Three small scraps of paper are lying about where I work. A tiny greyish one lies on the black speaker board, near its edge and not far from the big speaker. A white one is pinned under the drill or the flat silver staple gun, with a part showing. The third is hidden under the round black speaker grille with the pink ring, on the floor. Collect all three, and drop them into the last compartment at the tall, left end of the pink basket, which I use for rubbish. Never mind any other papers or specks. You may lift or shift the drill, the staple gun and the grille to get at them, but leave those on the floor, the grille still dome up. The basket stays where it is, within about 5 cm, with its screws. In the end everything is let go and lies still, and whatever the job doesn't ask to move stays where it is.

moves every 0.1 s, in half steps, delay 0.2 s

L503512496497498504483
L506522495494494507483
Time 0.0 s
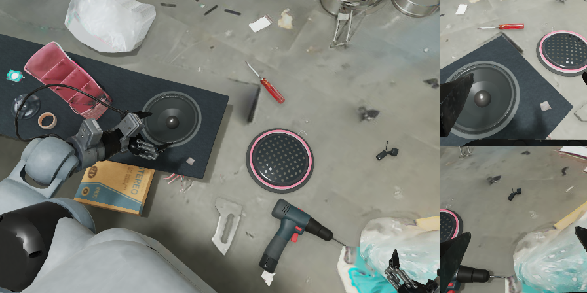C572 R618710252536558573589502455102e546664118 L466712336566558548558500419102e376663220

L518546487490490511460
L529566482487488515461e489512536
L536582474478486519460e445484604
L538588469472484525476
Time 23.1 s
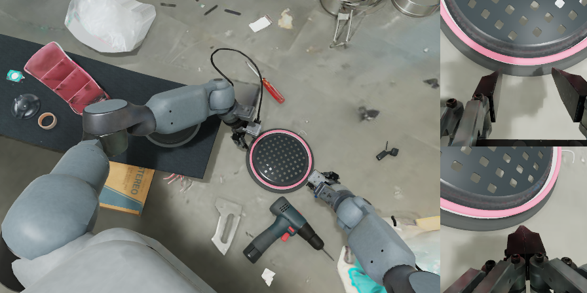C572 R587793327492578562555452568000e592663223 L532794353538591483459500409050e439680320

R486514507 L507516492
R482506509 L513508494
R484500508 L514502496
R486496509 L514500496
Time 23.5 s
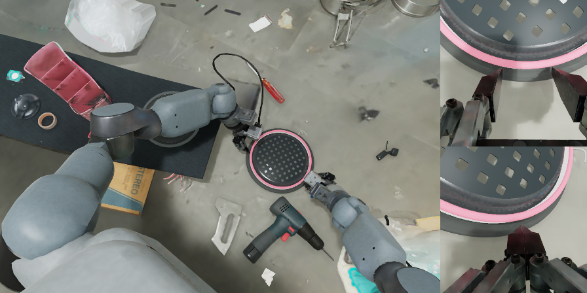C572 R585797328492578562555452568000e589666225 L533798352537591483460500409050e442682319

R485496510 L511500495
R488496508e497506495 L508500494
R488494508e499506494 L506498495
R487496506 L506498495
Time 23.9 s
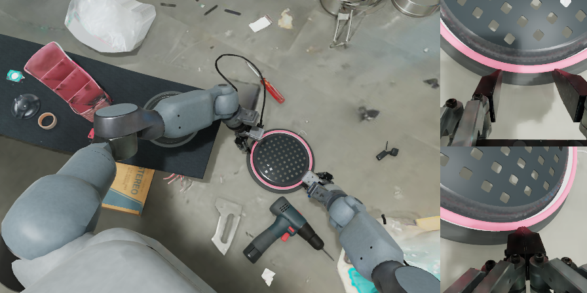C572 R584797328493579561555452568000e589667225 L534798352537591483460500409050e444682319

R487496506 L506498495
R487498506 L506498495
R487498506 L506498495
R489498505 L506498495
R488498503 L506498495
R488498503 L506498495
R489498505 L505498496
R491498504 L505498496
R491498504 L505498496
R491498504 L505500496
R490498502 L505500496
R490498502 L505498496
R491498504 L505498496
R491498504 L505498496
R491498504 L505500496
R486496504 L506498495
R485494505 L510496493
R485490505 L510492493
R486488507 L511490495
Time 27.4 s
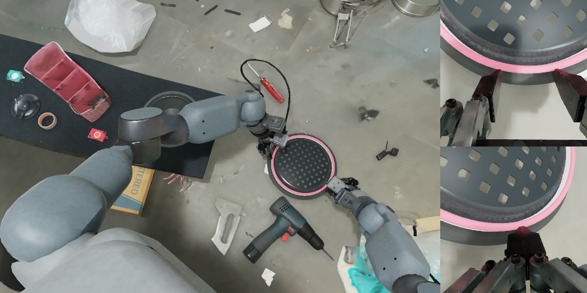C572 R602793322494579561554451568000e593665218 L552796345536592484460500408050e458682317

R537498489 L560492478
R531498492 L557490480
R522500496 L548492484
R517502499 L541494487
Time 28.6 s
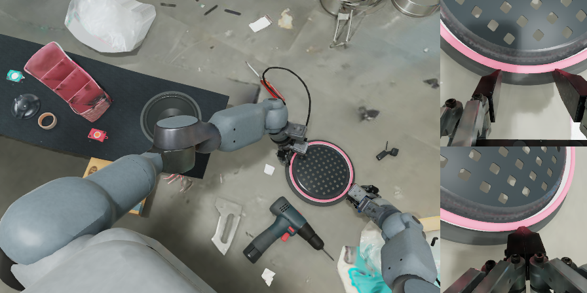C572 R619796316493578562554451568000e589670220 L569798340536592484460500408050e477680310

R530496488 L484498508
R528500489 L484506508
R522502490 L486508507
R520502491 L484508508
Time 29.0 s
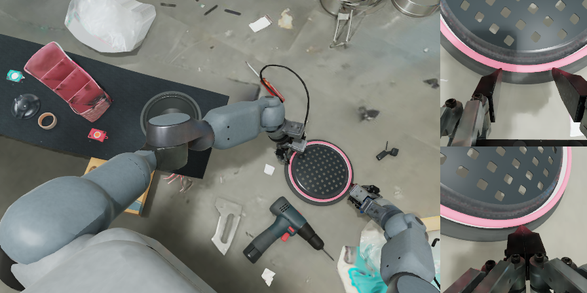C572 R619796316491578562554452569000e587672221 L568796340538591483459500409050e473680312

R519502489 L484508508
R519500489 L484508508
R517500490 L487508506
R512498497 L491506504
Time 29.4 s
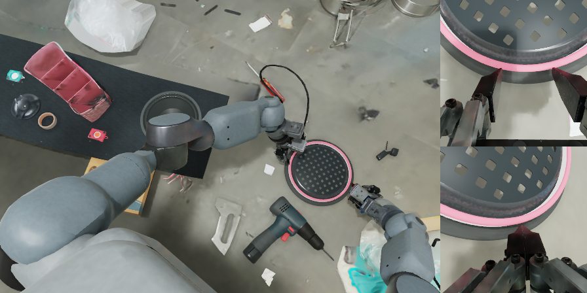C572 R620796316491578562554452569000e587672222 L568796340538591483459500409050e473681312

R507498501 L493504503
L496502502
hold
hold
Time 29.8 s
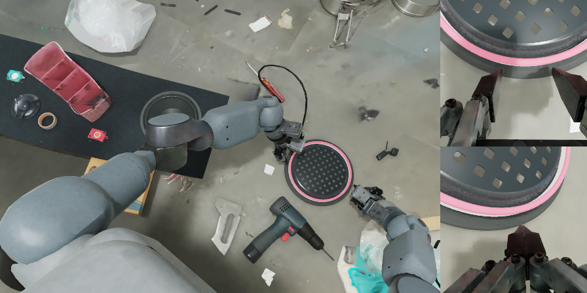C572 R622796315492578562555452568000e587672221 L566797341537591483459500409050e473681312

hold
R502488499 L498490501
R504476498501502502500 L498482501
R511444490499504503500 L488462497503502501500
R511422486500506504500 L480448490502504504500
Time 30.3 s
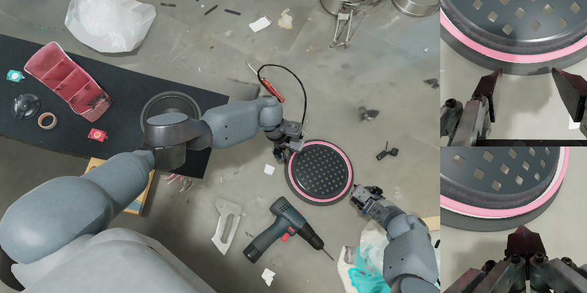C572 R622795315492578562555452568000e589669219 L565796341537591483460499408050e471681313

R506392475502516513500 L452464474503508505500
R493382461502526519500 L432488459504510505500
R482382438503528521500 L423508455503508507500
R470388428503528521500e528436354 L435508460504508509500
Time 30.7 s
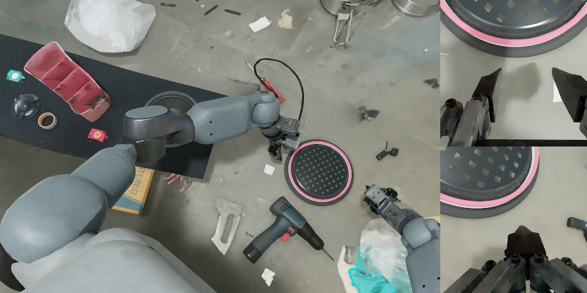C572 R626779309495579562564455562000e602655205 L557789340533593485458500409050e459681317

R467396422501522517500e512446357 L466500470504506505500
R467396427504516514500 L480500481
R473410438512528516500 L490500489
R482422444519542522500 L496500497
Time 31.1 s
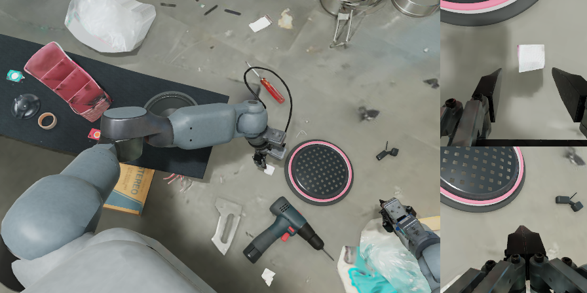C572 R624758293498578563580464548000e607641178 L545791334528595486455500411050e447682318

R477430438520546524500
R479430432519548522500
R477422429519548522500
R474418426520546524500
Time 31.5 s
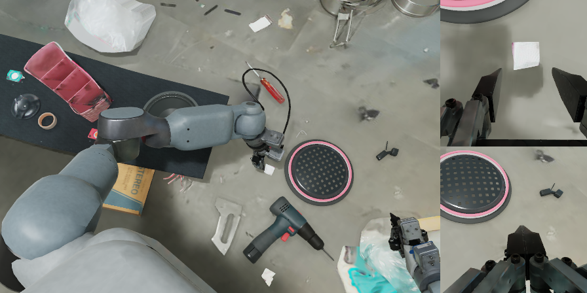C572 R623741281509570571595472516000e603633156 L544791334528595486455500411050e445683318

R476410423520548524500
R476408421519548522500
R476416432518540518500
R478426440515532517500
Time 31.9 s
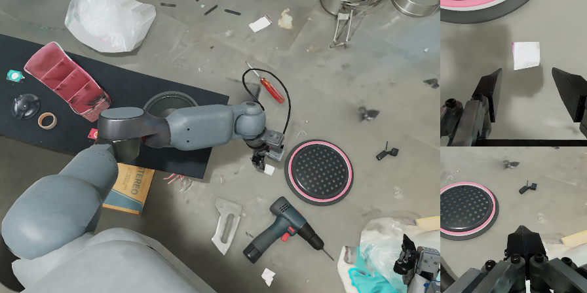C572 R622724264525562574597488477000e593623137 L544791334528595486455500411050e445683318

R482450458510522511500
R490468474505514506500e478468482
R491486491504506503500e494480496
R497496495
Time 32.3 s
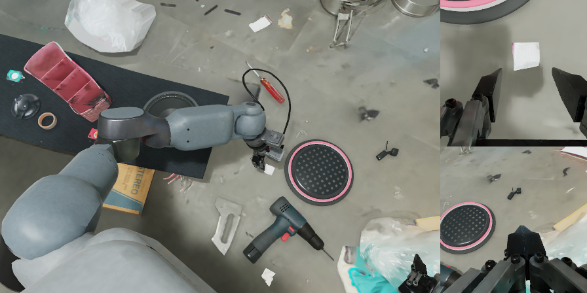C572 R619711253535558573590500457000e583613126 L544791333528595486455500411050e445683318

hold
hold
hold
L505510496
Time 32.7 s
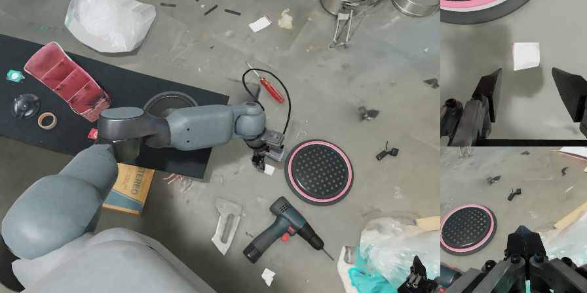C572 R618710253536558573589502455000e582611126 L544791333528595486455500411050e445683318

L508520494
L507532492
L505536496
L500534496
L501528497
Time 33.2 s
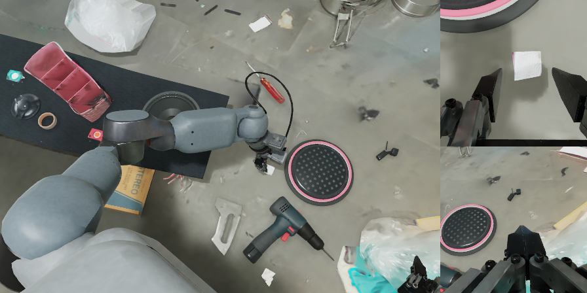C572 R618710252536558573589501455000e582611126 L547794332529595486455501411050e448684316

L497524499
L497520499
L498516501
L496516500
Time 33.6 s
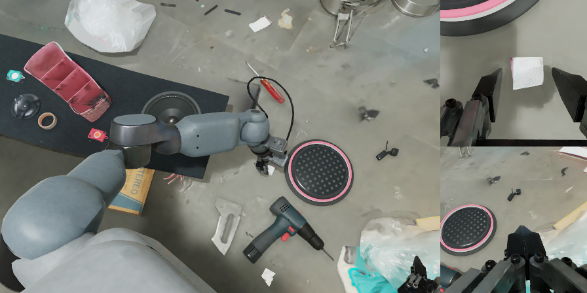C572 R618710252536558573589501455000e582611126 L549799331528595486455500411050e452685315

L496514502
L495510503501500502469
L494506501501500502469
L496504502501500502478
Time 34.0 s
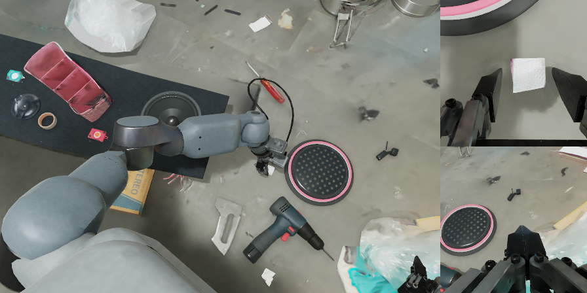C572 R618710252536558573589501455000e582611126 L549801331528595486455500411046e453686314

L496504502501500502487
L496504502499500503487
L495504503499500503487
L495500503
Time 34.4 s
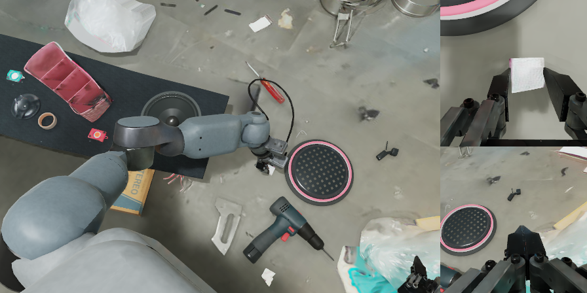C572 R618710252536558573589501455000e582611126 L549801331528595486454500411033e454686314

L496496500
L496496500
L499496498
L503496496
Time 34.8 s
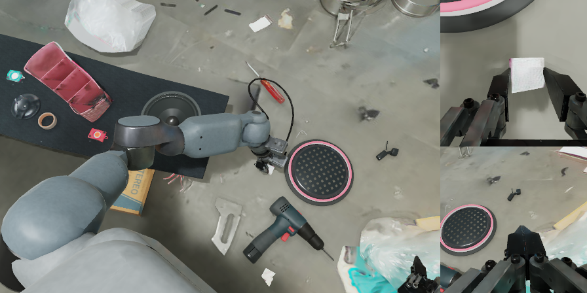C572 R618710252536558573589501455000e582611126 L548801331527595486455500411033e454685314

L501498497
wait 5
L500486500
L498474501
L487444506501498497490
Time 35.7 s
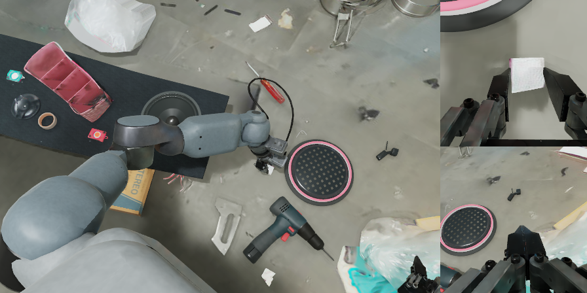C572 R618710252536558573589501455000e582611126 L548800331527595486454500411033e452685315

L477420511500496496490
L452402521498486492490
L432398524498478486490
L411406531500474482490
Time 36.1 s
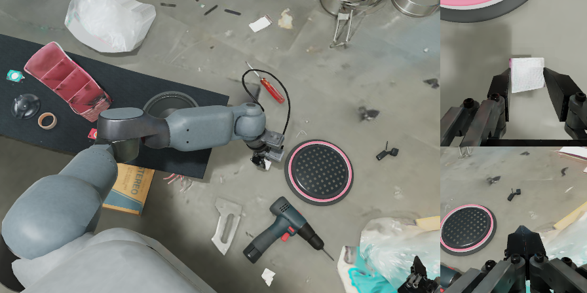C572 R618710252536558573589501455000e582611126 L543789334528595487458500409033e441682318

L404416530501474484490
L401420529499474485490
L398422533499474485490e366458460
L394424537501472484490e370446455
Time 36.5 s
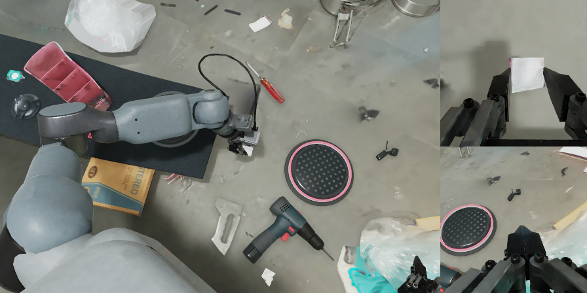C572 R618710252536558573589501455000e582611126 L527773340539592492473503404033e416677318

L395424535501472484490
L391424536500474487490
L394426537500474487490
L389430542502472486490
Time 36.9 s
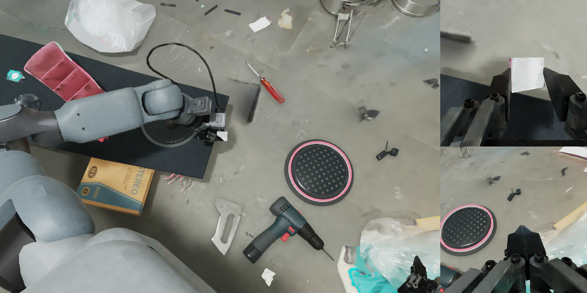C572 R618710252536558573589501455000e582611126 L505757348549587501494505400033e390665310

L390442535501474488490
L427466519500486496490
L460478504497492495490
L448476512499486494490e454528422
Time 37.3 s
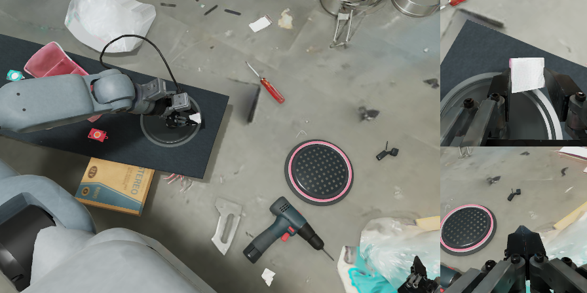C572 R618710252536558573589501455000e582611126 L485742356558580512515505401033e373636308

L407458533500476491490e433566359
L385442546499466485490
L380432555502464481490
L376440552502466486490
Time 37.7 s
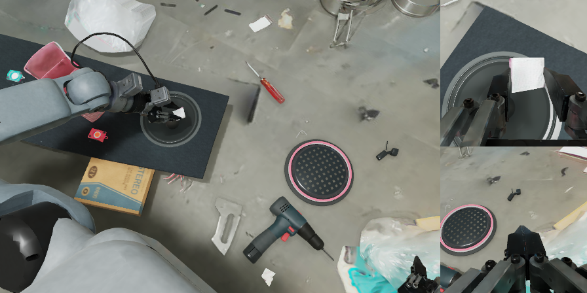C572 R618710252536558573589501455000e582611126 L470735360561577518526502404033e364637292

L374446556502468490490
L371452555502472495490
L368458554502474499490
L364466554501472502490
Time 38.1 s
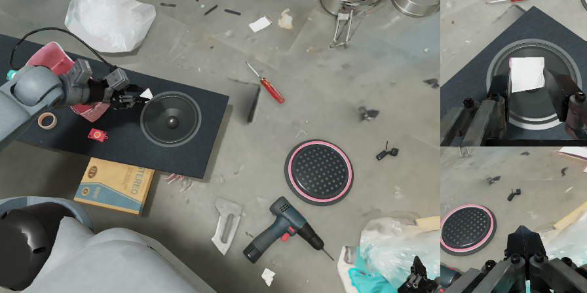C572 R618710252536558573589501455000e582611126 L450724368563571531545499411033e359642270

L364472554501472502490
L361482553500472500490
L359488554500470500490
L357494553500468500490
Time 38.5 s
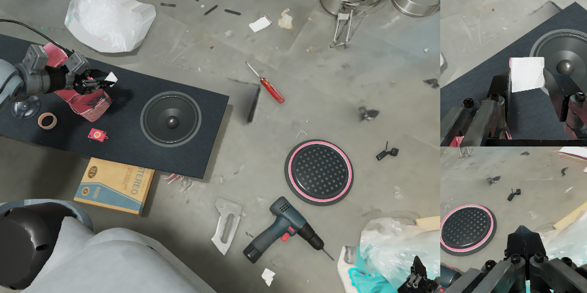C572 R618710252536558573589501455000e582611126 L422716379556570543561500421033e358641261

L359496552500468500490
L360502551500468500490
L361506553500468500490
L381514548500478500490
